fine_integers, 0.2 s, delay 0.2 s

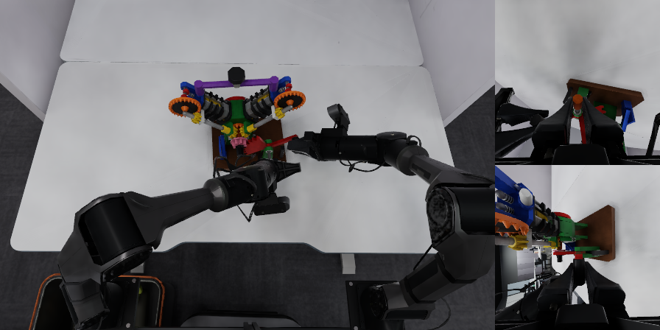R 355 -122 126, 26 81 -52, 6 -55 -83, 18. L 307 -61 94, 49 -22 -84, -6 96 -29, 16. Camera -1 3 849, 39 -1 -92, 1 -100 2
35524,-12222,12555,-21334,870,-3219,1785,30696,-6141,9362,-1736,26121,-3623,1565

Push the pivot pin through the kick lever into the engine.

35526,-12218,12560,-21334,871,-3218,0,31489,-6112,9258,-1825,26155,-3551,0
